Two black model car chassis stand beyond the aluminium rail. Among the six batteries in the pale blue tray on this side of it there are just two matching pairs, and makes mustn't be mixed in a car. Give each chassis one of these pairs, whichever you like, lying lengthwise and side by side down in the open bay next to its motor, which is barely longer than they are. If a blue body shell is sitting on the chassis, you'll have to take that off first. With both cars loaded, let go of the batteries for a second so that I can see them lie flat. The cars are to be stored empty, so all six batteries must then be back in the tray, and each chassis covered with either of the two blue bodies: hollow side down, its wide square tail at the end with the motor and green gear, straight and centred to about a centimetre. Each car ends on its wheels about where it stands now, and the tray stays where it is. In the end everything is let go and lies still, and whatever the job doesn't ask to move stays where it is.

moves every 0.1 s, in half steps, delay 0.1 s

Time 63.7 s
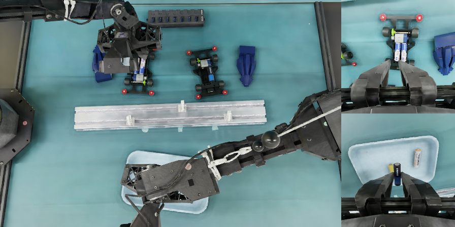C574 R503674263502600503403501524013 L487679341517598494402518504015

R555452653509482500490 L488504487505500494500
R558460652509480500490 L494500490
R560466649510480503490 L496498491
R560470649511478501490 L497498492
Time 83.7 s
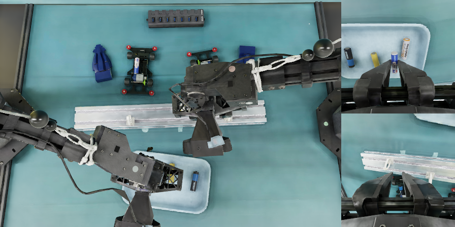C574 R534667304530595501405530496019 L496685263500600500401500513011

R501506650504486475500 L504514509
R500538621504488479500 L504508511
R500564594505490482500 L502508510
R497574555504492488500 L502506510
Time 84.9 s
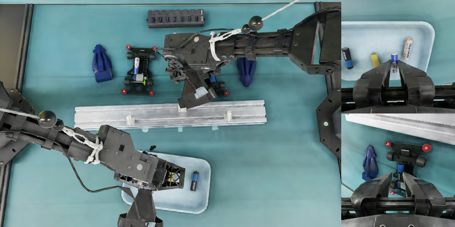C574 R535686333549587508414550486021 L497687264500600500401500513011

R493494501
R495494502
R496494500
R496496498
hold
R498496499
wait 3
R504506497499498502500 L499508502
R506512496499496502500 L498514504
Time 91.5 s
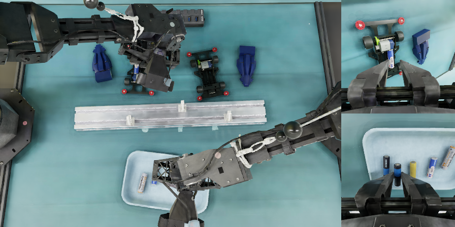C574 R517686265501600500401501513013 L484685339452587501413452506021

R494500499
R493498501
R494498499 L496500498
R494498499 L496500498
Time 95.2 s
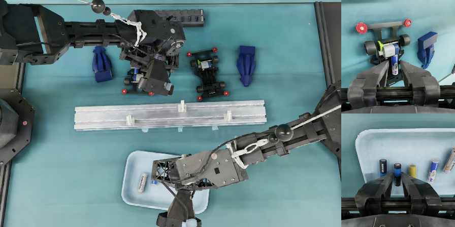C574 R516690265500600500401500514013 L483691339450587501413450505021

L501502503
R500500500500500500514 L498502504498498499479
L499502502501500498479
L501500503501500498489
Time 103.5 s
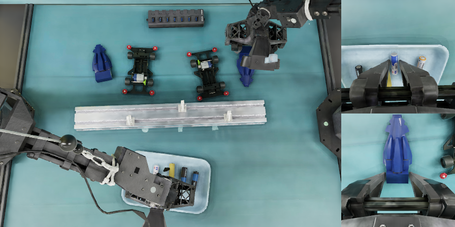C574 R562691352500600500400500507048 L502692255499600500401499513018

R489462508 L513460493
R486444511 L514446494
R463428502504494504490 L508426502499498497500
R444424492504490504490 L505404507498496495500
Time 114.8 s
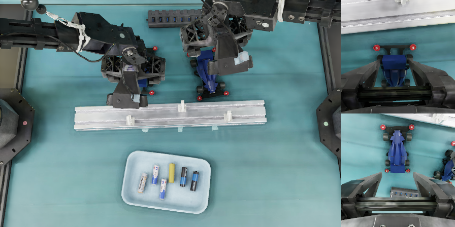C574 R532665339500600501402501481064 L486686327499600500400499505059

L507488504500500500507
L512478504500500500507
L513462505501500498505
L513448505
L510438521
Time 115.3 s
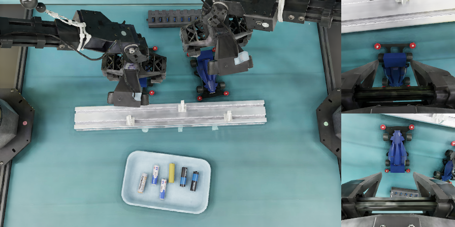C574 R532665339500600501402501481064 L486684327497600499400498505065

L508430538
L505422556
L501416570500496496500
L503418562501496494500
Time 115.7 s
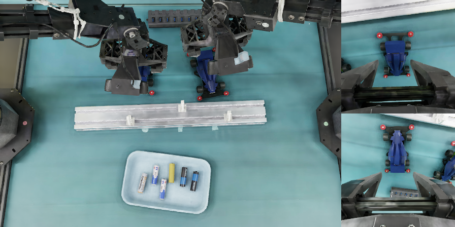C574 R532665339500600501402501481064 L487674332497600499400497507065

L502426550501496494500
L504456531
L504480520
L505490512
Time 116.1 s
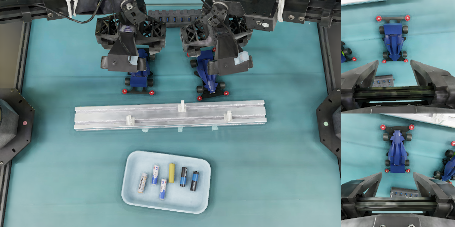C574 R532665339500600501402501481064 L486667339498600498400498506065

L504490509
L503490508
L503490508
L503490508
L503490508
L502490505
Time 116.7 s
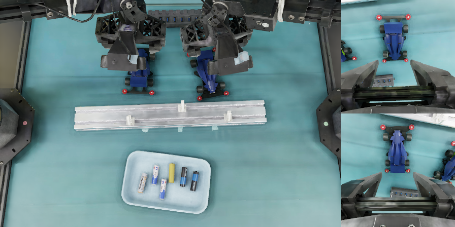C574 R532665339500600501402501481064 L486667339498600498400499506065

L504490504
L504492502
L502494501
hold
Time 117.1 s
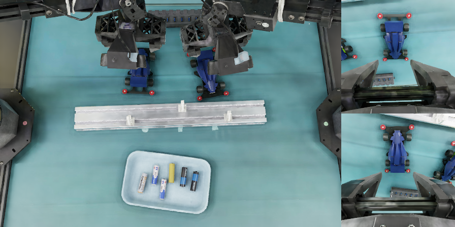C574 R532665339500600501402501481064 L487666340500600499400500506065

hold
hold
hold
hold
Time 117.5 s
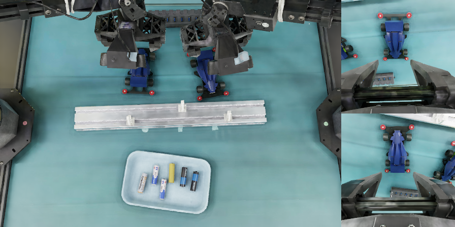C574 R532665339500600501402501481064 L487665340500600499400500506065

hold
hold
hold
hold
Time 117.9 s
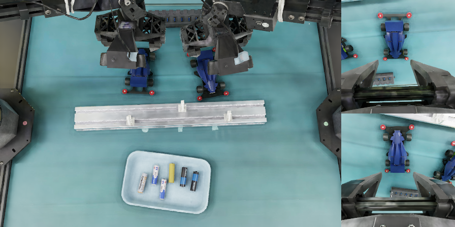C574 R532665339500600501402501481064 L487665340500600499400500506065

hold
hold
hold
hold
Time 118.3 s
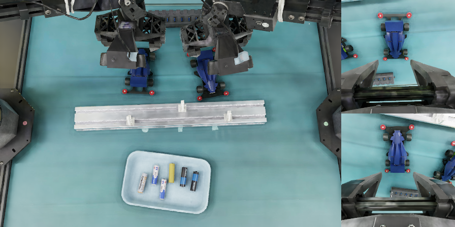C574 R532665339500600501402501481064 L487665340500600499400500506065

done
